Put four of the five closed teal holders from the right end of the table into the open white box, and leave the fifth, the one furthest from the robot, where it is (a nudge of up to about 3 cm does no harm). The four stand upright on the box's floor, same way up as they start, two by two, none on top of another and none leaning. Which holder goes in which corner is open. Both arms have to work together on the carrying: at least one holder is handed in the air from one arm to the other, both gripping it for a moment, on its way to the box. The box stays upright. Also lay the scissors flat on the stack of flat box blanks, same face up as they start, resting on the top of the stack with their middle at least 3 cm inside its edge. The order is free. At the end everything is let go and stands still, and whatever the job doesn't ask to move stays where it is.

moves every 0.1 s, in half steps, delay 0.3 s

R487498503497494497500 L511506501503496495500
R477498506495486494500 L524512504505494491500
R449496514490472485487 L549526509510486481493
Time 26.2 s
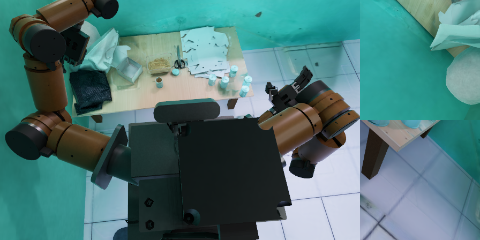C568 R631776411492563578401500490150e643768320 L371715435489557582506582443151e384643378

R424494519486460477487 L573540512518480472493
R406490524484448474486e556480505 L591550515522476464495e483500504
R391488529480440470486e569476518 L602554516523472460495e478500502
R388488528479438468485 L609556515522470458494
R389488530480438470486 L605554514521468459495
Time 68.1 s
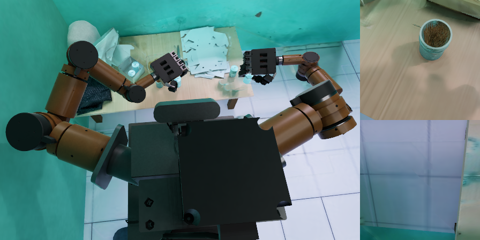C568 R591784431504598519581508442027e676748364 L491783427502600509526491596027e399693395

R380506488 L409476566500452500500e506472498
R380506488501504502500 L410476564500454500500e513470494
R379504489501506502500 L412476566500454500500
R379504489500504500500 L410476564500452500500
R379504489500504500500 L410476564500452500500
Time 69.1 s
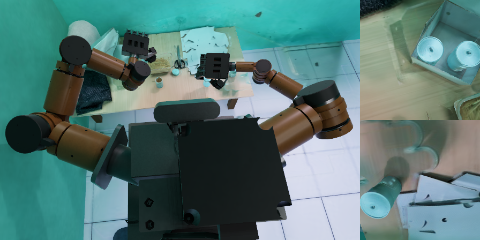C568 R531786427505598519574509433027e646758375 L444770461495600507442491581027e397684395

R393502490500504500500 L488498507500494500500
R409500490503504500500 Le513490494
R440502493 Le513490494
R464500494
R483500498
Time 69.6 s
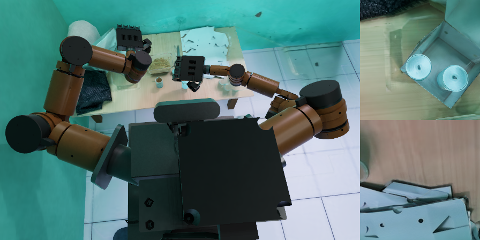C568 R501788425506598518570509430027e624757380 L436768467494600506430491571027e397684394

R497500500
hold
hold
R500510500 L486502493497502500500
R500518500 L474504488496506501500
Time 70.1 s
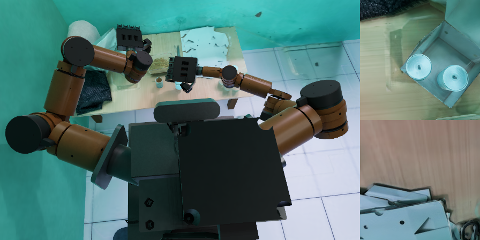C568 R494788424506598519570509429027e616757379 L436768467494600506430491571027e398682394

R499518498 L445508475491512502500
R499518498 L424512465487516503500
R499510498498500501524 L433514470490512503500
R499502498498500501524 L450516477493510504500
R503500497500500500522 L474534488496506501500
R506502495500500500514 L493550498
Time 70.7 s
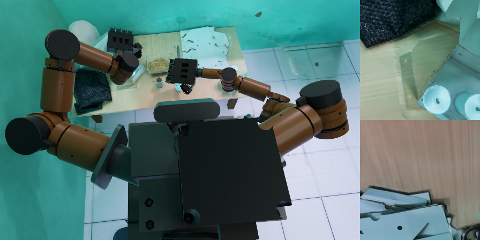C568 R494792424506598519570509429034e615759376 L423771461492600499438496578027e387677395

R505502496 L497558497
Re508494509 L499558498
Re506494510 L505546503
L512532508
L519518510
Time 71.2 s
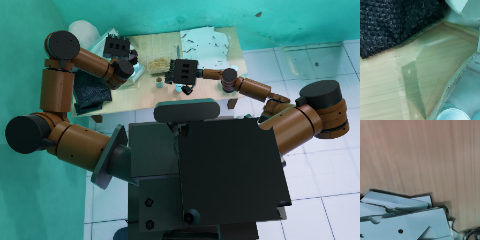C568 R494792423506598518570509429065e615760375 L419782459492600497441497580027e383682396

L525508511
L524502504
L520500496
L505500503
L493502511
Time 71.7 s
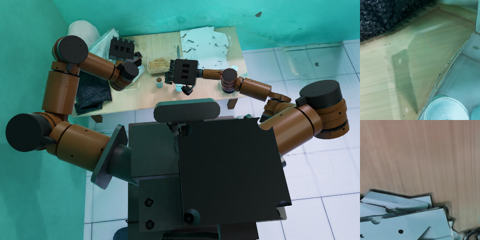C568 R494793423506598518570509429065e616759377 L423788461491600497441497580027e387689397

L487502513
L488500510
L492500506500500500525
L498500501500500500525
L500500500500500500508
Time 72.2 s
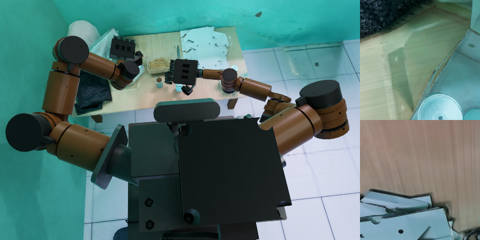C568 R494793423506598518570509429065e616759377 L423788463491600497441498580027e387689397

hold
hold
hold
L500500500500500500506
L500500500501500502506
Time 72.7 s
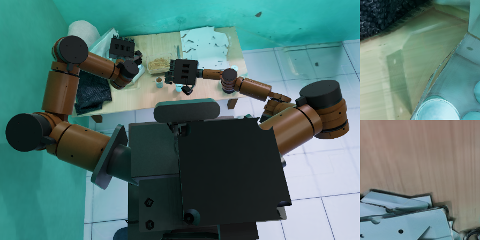C568 R494793423506598518570509429065e616759377 L423788464491600497441498580052e386689397

hold
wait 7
R500488500 L500488500
R500476500 L500476500
R504456505 L501454502
R506438508500502500500 L501438502
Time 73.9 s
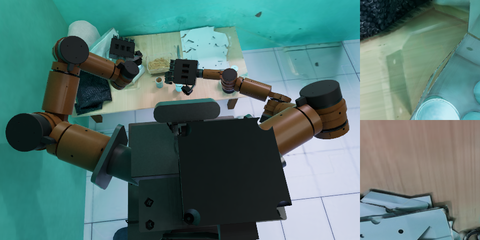C568 R494792423506598518570509429065e617758378 L423787464491600497441497580057e386689397

R526450528501512502500 L510440497500502497506
R546468545503518503500 L519450492500506497506
R567480559499526506507 L544474481502516499500
R583486574498534507507e579426551 L568490469502522499500
R591492578498534504506e570448528 L589496457502530499500
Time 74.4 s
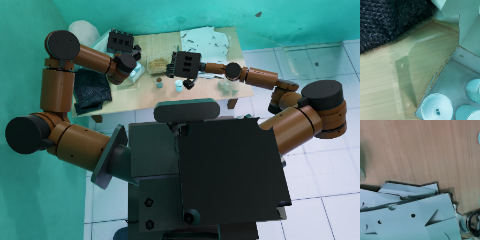C568 R498780427505599516565509425065e625748390 L424775463491600497442497581063e385679396

R592490579497536505500 L604496450503536497500
R590488576495538509506 L605496448503536497500
R588490575495536509500 L605496448502536496500
R575490565495532507500 L607496447502536496500
R565490555497528505500 L605494448503536497500
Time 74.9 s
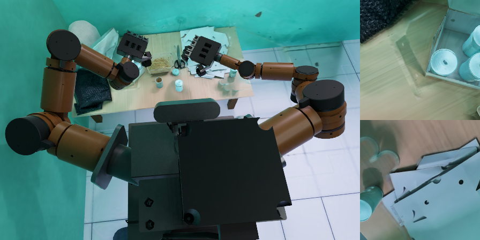C568 R520775447502599512536510407078e643736397 L446772453493600501465496594063e390676395

R544494537498518504500 L607496447503536497505
R526498522498510501500 L607496450503536497505e541502489
R511500509 L604496450502534496500e538504489
L604496450503534497500
L591496456503530497500
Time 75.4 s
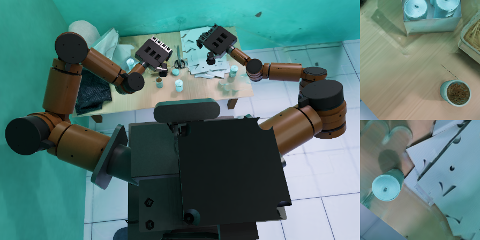C568 R537773461499600509512509401082e651735395 L476771438497600505499494600068e398677393

L576496463503526497500
L552498475502518499500
L528500487500510500500
L513500494e497510503
Le494508505
